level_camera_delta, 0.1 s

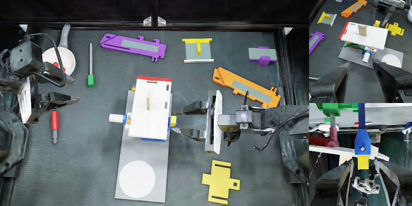R 49 710 212, -90 42 11, -12 1 -99, 34. L -184 582 244, 78 60 17, 28 -9 -96, 36. Camera 868, -1 94 35, 100 1 0

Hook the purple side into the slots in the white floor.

R504495499500500501501 L540523548490474514501
